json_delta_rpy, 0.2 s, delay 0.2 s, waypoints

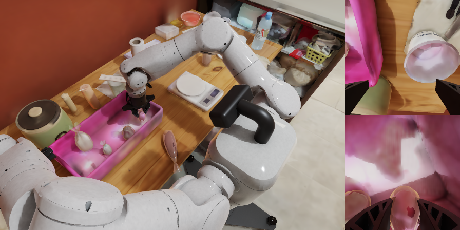R 450 -12 89, 0 1 -100, -34 -94 -1, 23. L 480 427 206, 42 4 -91, -9 100 0, 89. Camera -28 321 868, 39 -45 -81, -76 -65 0

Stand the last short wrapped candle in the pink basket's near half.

{"right": {"position": {"x": -0.6, "y": -1.8, "z": -26.7}, "rotation": {"roll": -0.4, "pitch": 0.0, "yaw": 0.0}, "grip": 0.14}, "left": {"position": {"x": 0.1, "y": 0.1, "z": 0.5}, "rotation": {"roll": 0.6, "pitch": -0.5, "yaw": -0.2}, "grip": 1.00}}
